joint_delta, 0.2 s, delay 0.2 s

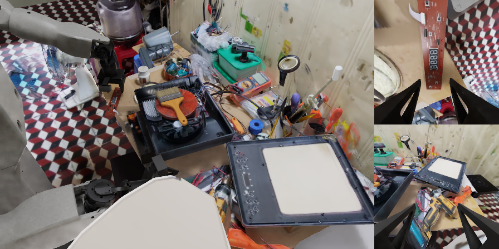R joints 32 -5 -4 125 -3 -25 0, 439 -269 189, 93 -4 -37, -3 -100 4, 89. L joints 4 59 -35 -99 -40 -2 70, 420 374 28, 1 0 -100, -87 50 0, 61. Camera 290 -608 835, 30 60 -74, 90 -44 0

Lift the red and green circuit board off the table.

L508484492514489496503501
